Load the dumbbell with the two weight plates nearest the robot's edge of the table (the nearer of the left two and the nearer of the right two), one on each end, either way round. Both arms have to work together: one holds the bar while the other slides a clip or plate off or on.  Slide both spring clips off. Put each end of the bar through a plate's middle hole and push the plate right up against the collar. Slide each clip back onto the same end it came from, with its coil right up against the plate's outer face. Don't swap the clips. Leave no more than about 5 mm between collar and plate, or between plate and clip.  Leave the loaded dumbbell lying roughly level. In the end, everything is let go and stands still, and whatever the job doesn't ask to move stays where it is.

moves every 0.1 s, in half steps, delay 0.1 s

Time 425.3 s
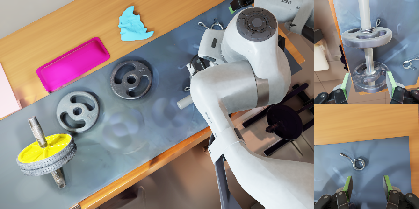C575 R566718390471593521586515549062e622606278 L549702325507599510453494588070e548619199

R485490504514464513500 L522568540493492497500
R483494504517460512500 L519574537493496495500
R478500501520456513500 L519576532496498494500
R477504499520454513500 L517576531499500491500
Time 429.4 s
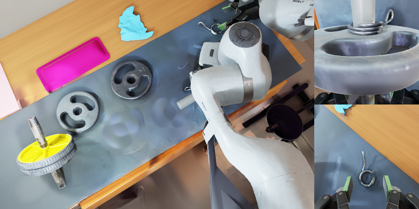C575 R555732386441579516526500596062e642621291 L554735331507600504449500586069e546642211

L499500497500500500460
L499500497500500500460
L499500497500500500461
L495500502500498500471
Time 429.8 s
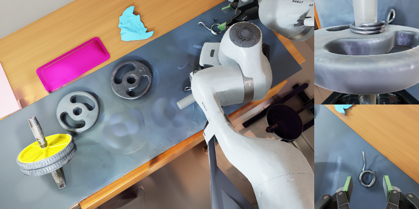C575 R554732386441579516526500596062e642621291 L554735331507600504449501586028e546642211

L495500502500498500472
L495500502502498501472
L495500502
L495500502
L495500502
L495500502
L495500502
L495500502
L495500502
L495500502
L495500502
L495500502
L495500502
L495500502
R496510500500490500500 L495500502
R492522503500482500500 L495500502
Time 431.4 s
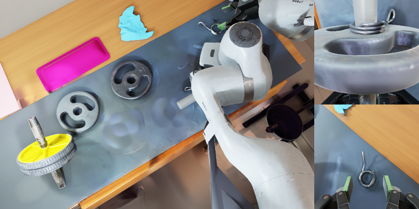C575 R554732387441579516527500596062e642621291 L554735331507600504449501586028e546642211

R489532506500474500500 L495500502
R486540512502468501500 L495500502
R487548516504466502500 L495500502
R486552518506468502500 L495500502
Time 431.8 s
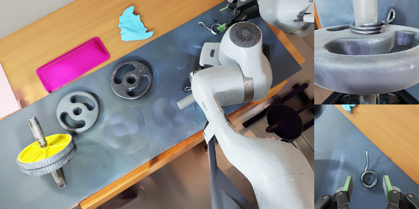C575 R553734386440580509517502599062e641623293 L554735331507600504449501586028e546642211

R488552517506476502500 L495500502
R492550514506482502500 L495500502
R493546510504488502500 L495500502
R497542507504490500500 L495500502
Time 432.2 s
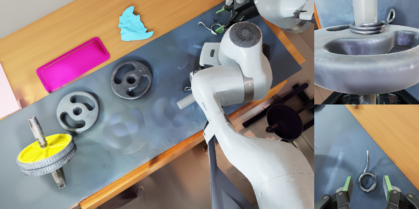C575 R552739387439579503508502600062e641629295 L554735331507600504449501586028e546642211

R499530508504492500500 L495500502
R499528506504492500500 L495500502
R499528506504492500500 L495500502
R500528504504492500500 L495500502
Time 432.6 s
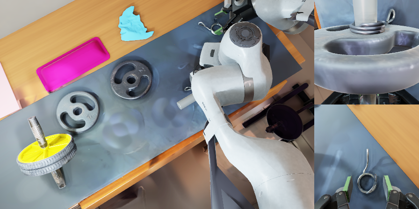C575 R552742387439579503507502600062e640632297 L554735331507600504449501586028e546642211

R502530501504494500500 L495500502
R502530496504494500500 L495500502
R503528497506494501500 L495500502
R503522499506494501500 L495500502
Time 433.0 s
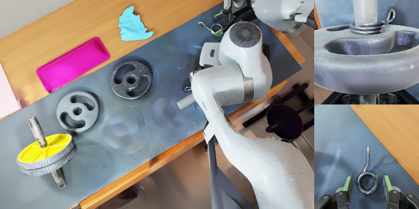C575 R552745386439579502507503600062e640633297 L554735331507600504449501586028e546642211

R502518501506494501500 L495500502
R501516503506494501500 L495500502
R501514503506494501500 L495500502
R501514503506494501500 L495500502
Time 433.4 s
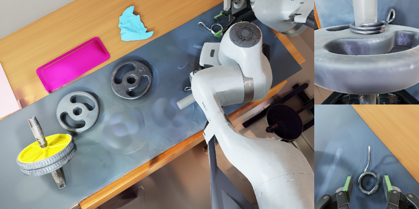C575 R552745386439579502506503600062e640634297 L554735331507600504449501586028e546642211

R501512503506496502500 L495500502
R500508504 L495500502
R500502504 L495500502
R498498504 L495500502
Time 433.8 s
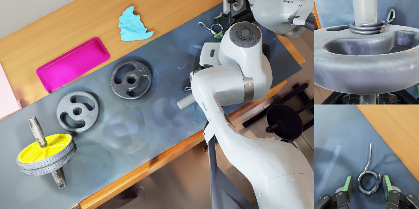C575 R552748386439580502504500600062e641635298 L554735331507600504449501586028e546642211

R498494504 L495500502
R497494501 L495500502
R497496501 L495500502
L495500502
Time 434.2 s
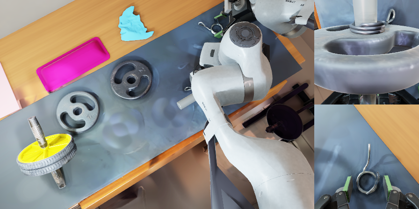C575 R552747386438579503504500600062e642635298 L554735331507600504449501586028e546642211

L495500502
L495500502
L495500502
R501502498499500497460 L495500502
R501502498499500497460 L495500502
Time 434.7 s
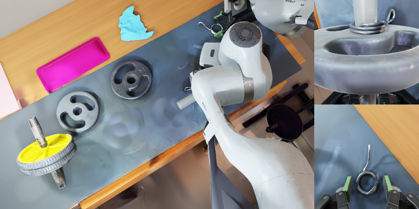C575 R552747386438579503504500600061e642635298 L554735331507600504449501586028e546642211

R501502498499500497460 L495500502
R501502498499500497460 L495500502
R501502498499500497461 L495500502
R501502498499500497462 L495500502
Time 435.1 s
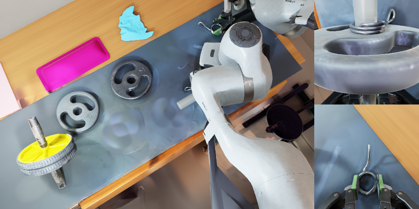C575 R552747386438579503504500600038e642635298 L554735331507600504449501586028e546642211

R501502498499500497461 L495500502
L495500502
L495500502
L495500502
L495500502
R501490498 L495500502
R501478498 L495500502
R501450498 L495500502
R503422497 L495500502
R509406493486506498490 L495500502
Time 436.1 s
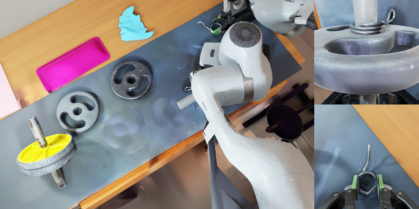C575 R552745387438579503503499600038e642634297 L554735331507600504449501586028e546642211

R514398488472510499490 L495500502
R525406482459516500490 L495500502
R536416483452520499490 L495500502
R546428483449522502490 L495500502
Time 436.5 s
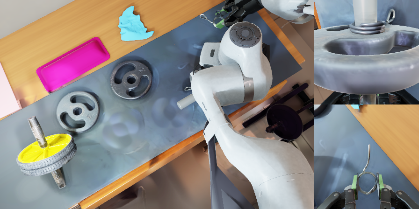C575 R553733386440580496507511599038e641629295 L554735331507600504449501586028e546642211

R551434483446522503490 L495500502
R559438480446524505490 L495500502
R563440479446524505490 L495500502
R567444476447524508490 L495500502
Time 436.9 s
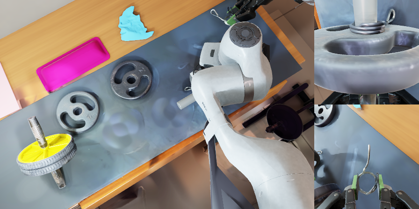C575 R561726383441579481518536592038e643627294 L554735331507600504449501586028e546642211

R569446475447524508490 L495500502
R572452474447526508490 L495500502
R572458474447526508490 L495500502
R569466475446526509490 L495500502
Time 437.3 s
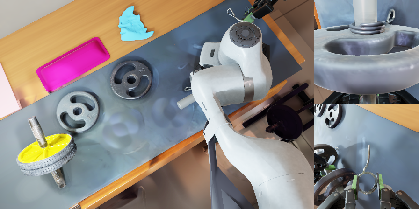C575 R574721379440573468528557577038e647628294 L554735331507600504449501586028e546642211

R567472476445526511490 L495500502
R564478477447526512490 L495500502
R561484480447526512490 L495500502
R554488480447526512490 L495500502
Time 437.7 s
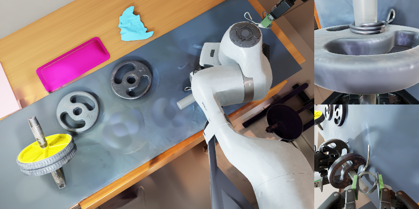C575 R587720374436564457537574556038e652630295 L554735331507600504449501586028e546642211

R549490482447526512490 L495500502
R541494485447526512490 L495500502
R534496486447526512490 L495500502
R524502489447528512490 L495500502
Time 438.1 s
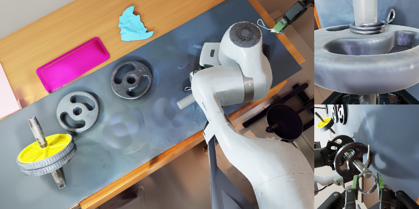C575 R597721369432552449543585530038e657637296 L554735331507600504449501586028e546642211

R517506490447528512490 L495500502
R502512490447528512490 L495500502
R492516492447526512490 L495500502
R478514495460522511490 L495500502
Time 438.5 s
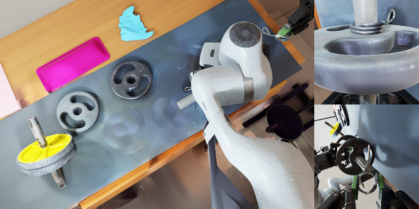C575 R601726365426539445545589502038e660645298 L554735331507600504449501586028e546642211

R468510497473516512490 L495500502
R466502498486512512490 L495500502
R467494501493508510490 L495500502
R466490503496508509490 L495500502
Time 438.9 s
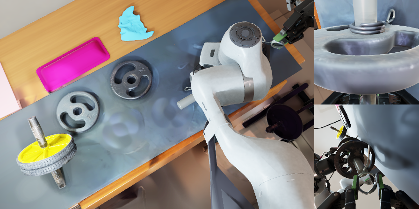C575 R599732363422530445544589487038e661652299 L554735331507600504449501586028e546642211

R469486506499508508490 L495500502
R470488504499508508490 L495500502
R470492504499510508490 L495500502
R471494503499510508490 L495500502
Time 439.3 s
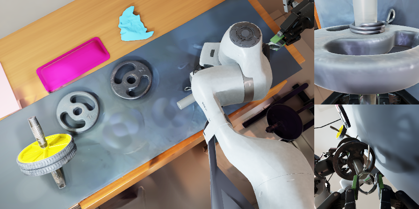C575 R597733362423530444544589487038e660652299 L554735331507600504449501586028e546642211

R469494502498510510490 L495500502
R471492503498508510490 L495500502
R474488504500508511490 L495500502
R477486508501508509490 L495500502
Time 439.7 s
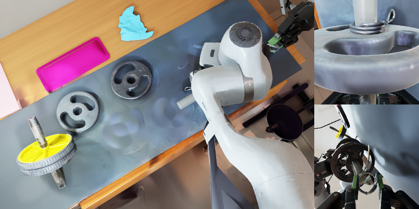C575 R596734361423530444544589486038e660652299 L554735331507600504449501586028e546642211

R481486509501510509490 L495500502
R481484509501510509490 L495500502
R481484509501510509490 L495500502
R481482509501510509490 L495500502
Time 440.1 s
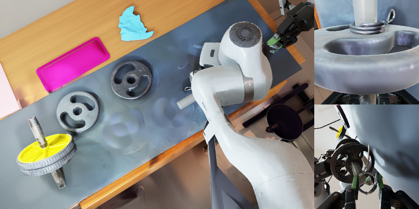C575 R595735361422529444544589486038e659652299 L554735331507600504449501586028e546642211

R487484505501506509490 L495500502
R495486502502504505490 L495500502
R500488500 L495500502
R503490499 L495500502
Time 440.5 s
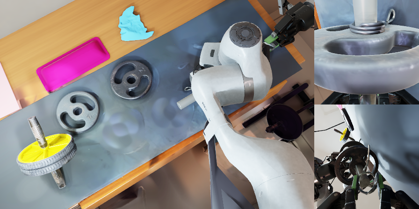C575 R593734362420527447541590484038e660652299 L554735331507600504449501586028e546642211

R503492497 L495500502
R503496497 L495500502
L495500502
L495500502
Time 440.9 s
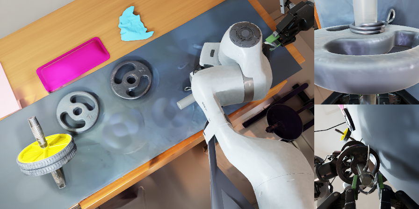C575 R593732362419527447540590485038e660650298 L554735331507600504449501586028e546642211

L495500502
L495500502
L495500502
L495500502
L495500502
L495500502
L495500502
L495500502
L495500502
L495500502
L495500502
R495496502 L495500502
R488490502 L495500502
R483488499 L495500502
R478488495 L495500502
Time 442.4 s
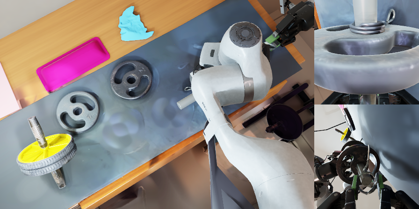C575 R593732362419527447540591485038e660650298 L554735331507600504449501586028e546642211

R475490492 L495500502
R473492486 L495500502
R476492481 L495500502
R480492476 L495500502
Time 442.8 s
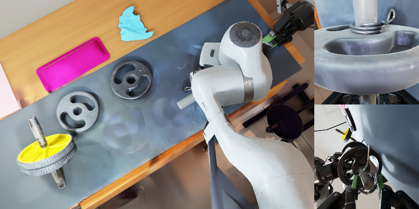C575 R590732361419526447539591485038e660649299 L554735331507600504449501586028e546642211

R492490473 L495500502
R502490470 L495500502
R511490470 L495500502
R515490470 L495500502
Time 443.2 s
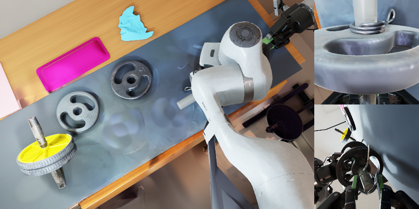C575 R588732359420527447540591485038e660647298 L554735331507600504449501586028e546642211

R519488471498508499490 L495500502
R517486470498516499490 L495500502
R516486472498522499490 L495500502
R515484470498524499490 L495500502
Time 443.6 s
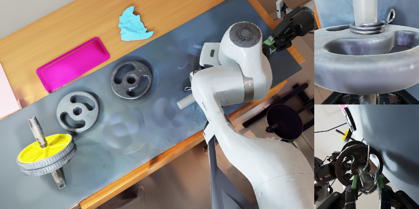C575 R589732357417526450539591483038e662643297 L554735331507600504449501586028e546642211

R513484469498526499490 L495500502
R510484472501526498490 L495500502
R506484472501526498490 L495500502
R504482471499524497490 L495500502
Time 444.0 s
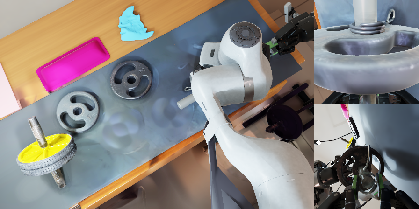C575 R590732356411526462536591478038e666635293 L554735331507600504449500586028e546642211

R504482469498524499490 L495500502
R504482469498524499490 L495500502
R503482468500524500490 L495500502
R503480468500524500490 L495500502
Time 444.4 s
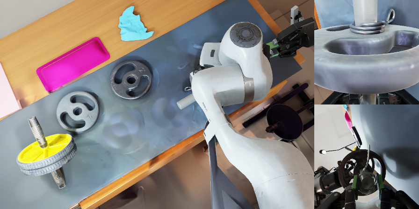C575 R590732356407526474533590473038e668629290 L554735331507600504449500586028e546642211

R501480468500524500490 L495500502
R500480465498522499490 L495500502
R497480466498522499490 L495500502
R495480465500522500490 L495500502
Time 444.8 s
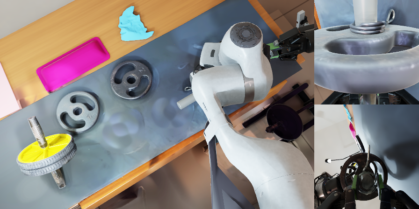C575 R591732355404527488529590469038e670624286 L554735331507600504449500586028e546642211

R489482469499522502490 L495500502
R484482471499522502490 L495500502
R483482473499514502490 L495500502
R482484475498516504490 L495500502
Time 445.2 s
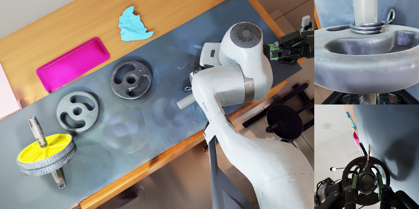C575 R590732355404526500525590465038e671620283 L554735331507600504449500586028e546642211

R483484478495520507490 L495500502
R485486480500518500490 L495500502
R488488486505514493490 L495500502
R491488490507500490490e477466488 L495500502
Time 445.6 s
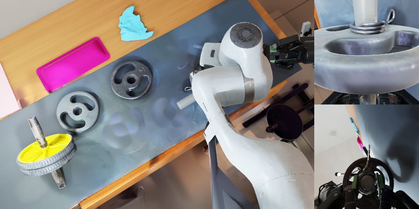C575 R588732353403524509519590462038e672618282 L554735331507600504449500586028e546642211

R489490489504488491490e473478497 L495500502
R489490491503486493490 L495500502
R491490492502488494490 L495500502
R496490494502490496490 L495500502
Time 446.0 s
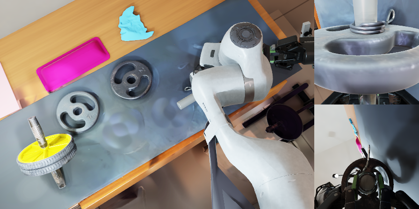C575 R587732353404527509522590463038e671617281 L554735331507600504449500586028e546642211

R500490496502492496490 L496500500
R502490496501492498490 L496500500
R502490496501492498490 L496500500
R502490496501494498490 L496500500
